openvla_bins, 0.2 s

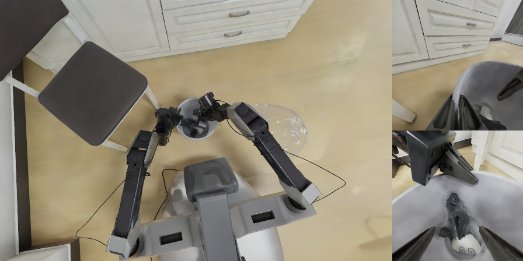R -4 -58 1163, -55 13 82, 19 -94 27, 70. L -92 -111 1157, 35 -60 72, 93 33 -17, 8. Camera 1388, 0 -18 -98

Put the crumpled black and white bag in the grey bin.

135 116 91 121 123 129 193 128 128 128 128 128 128 0
